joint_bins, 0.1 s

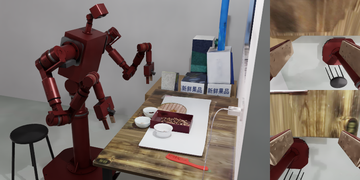R joints 140 -68 -86 -115 28 131 7, 357 -388 140, 29 2 -96, 2 -100 -2, 74. L joints 34 79 -68 -111 -33 139 -38, 339 414 146, 3 1 -100, -1 -100 -1, 74. Camera 974 -1676 863, -32 88 -34, 94 34 0

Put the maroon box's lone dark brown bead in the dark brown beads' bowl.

136 119 116 136 123 125 128 255 128 128 128 128 128 128 128 255
